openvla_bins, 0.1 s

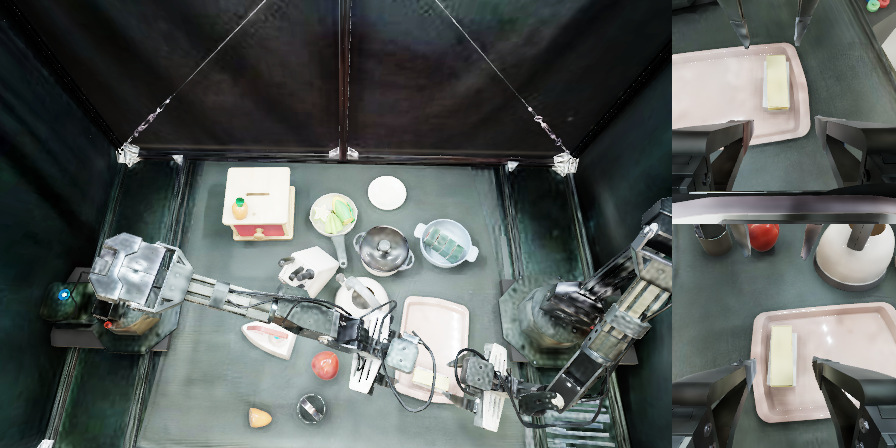R 230 315 870, -65 12 75, 28 -88 39, 48. L 122 282 856, 63 51 58, -33 86 -39, 48. Camera 1015, -1 -40 -91

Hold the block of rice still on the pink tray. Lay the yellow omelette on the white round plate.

130 129 129 127 129 128 195 128 129 130 128 128 128 196
